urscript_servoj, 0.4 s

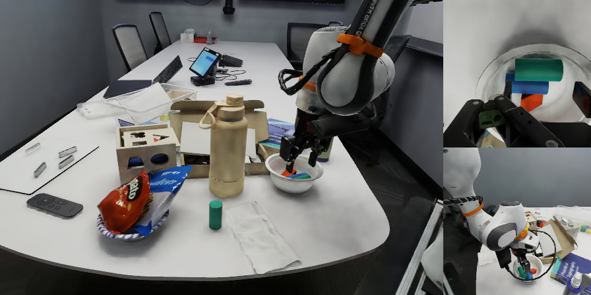R joints 4 3 -18 -163 -14 172 22, 375 -87 74, 8 -7 -99, 39 92 -3, 70. Camera 71 569 457, 60 -67 -44, -73 -68 3
servoj([0.0658, 0.0483, -0.3130, -2.8388, -0.2361, 2.9959, 0.3768])
rq_move(52)

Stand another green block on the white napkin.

servoj([0.0376, 0.1469, -0.2546, -2.8150, -0.0827, 3.0548, 0.2693])
rq_move(51)
